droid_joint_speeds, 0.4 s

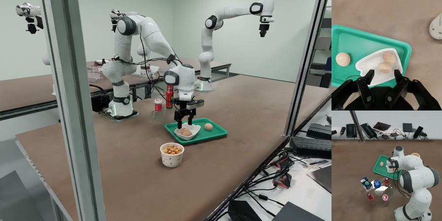R joints 0 18 8 -129 -5 147 20, 534 81 62, 0 0 -100, -13 -99 0, 64. Camera 1285 -834 614, -66 66 -36, 71 71 1

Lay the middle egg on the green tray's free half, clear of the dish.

[0.03, 0.12, -0.04, 0.00, -0.02, 0.12, 0.03, 0.00]
